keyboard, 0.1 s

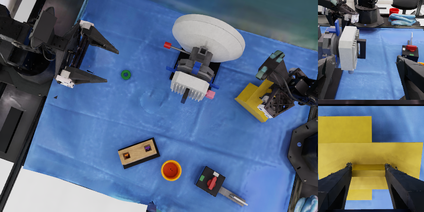R 334 836 212, -18 96 23, 67 -5 74, 36. L -116 628 227, 94 10 -31, -31 -1 -95, 69. Camera 911, 0 98 20, 100 0 0

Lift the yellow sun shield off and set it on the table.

R> x36
